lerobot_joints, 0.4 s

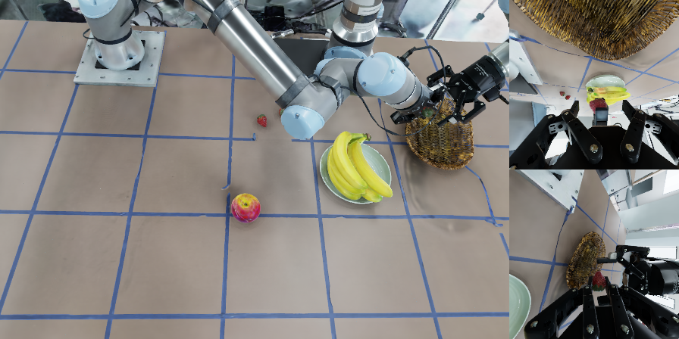R joints 141 -38 62 -145 -49 -138, 324 503 169, -26 72 -64, -22 60 77, 28. L joints -20 -85 -124 -97 62 -31, 323 508 161, 25 -66 -71, 94 35 0, 87. Camera 869 13 802, -49 6 -87, 1 100 6
{"right_j1.pos": 140.7, "right_j2.pos": -38.3, "right_j3.pos": 62.2, "right_j4.pos": -145.1, "right_j5.pos": -48.9, "right_j6.pos": -137.5, "right_grip.pos": 32, "left_j1.pos": -20.3, "left_j2.pos": -85.2, "left_j3.pos": -124.3, "left_j4.pos": -97.5, "left_j5.pos": 62.3, "left_j6.pos": -31.1, "left_grip.pos": 99}

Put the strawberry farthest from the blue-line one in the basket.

{"right_j1.pos": 140.7, "right_j2.pos": -38.3, "right_j3.pos": 62.3, "right_j4.pos": -145.0, "right_j5.pos": -48.9, "right_j6.pos": -137.5, "right_grip.pos": 0, "left_j1.pos": -20.3, "left_j2.pos": -85.2, "left_j3.pos": -124.3, "left_j4.pos": -97.5, "left_j5.pos": 62.3, "left_j6.pos": -31.1, "left_grip.pos": 54}
